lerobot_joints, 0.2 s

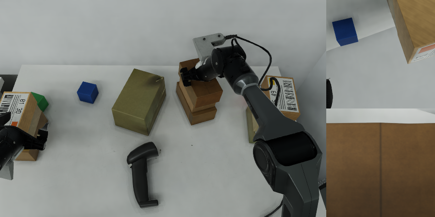R joints 15 124 -111 4 51 -5, 530 -145 134, 47 15 -87, 30 -95 0, 93. L joints 10 64 -34 -54 12 -106, 332 317 186, 85 -1 -53, 18 95 26, 93. Camera -19 -9 779, 55 -3 -83, -1 -100 3
{"right_j1.pos": 15.0, "right_j2.pos": 124.1, "right_j3.pos": -110.8, "right_j4.pos": 3.6, "right_j5.pos": 50.8, "right_j6.pos": -4.6, "right_grip.pos": 99, "left_j1.pos": 9.7, "left_j2.pos": 63.8, "left_j3.pos": -33.8, "left_j4.pos": -53.7, "left_j5.pos": 11.6, "left_j6.pos": -106.0, "left_grip.pos": 99}

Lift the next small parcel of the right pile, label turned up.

{"right_j1.pos": 15.3, "right_j2.pos": 123.8, "right_j3.pos": -110.8, "right_j4.pos": 3.6, "right_j5.pos": 50.5, "right_j6.pos": -3.9, "right_grip.pos": 96, "left_j1.pos": -4.1, "left_j2.pos": 64.7, "left_j3.pos": -32.0, "left_j4.pos": -53.9, "left_j5.pos": -3.8, "left_j6.pos": -104.0, "left_grip.pos": 100}
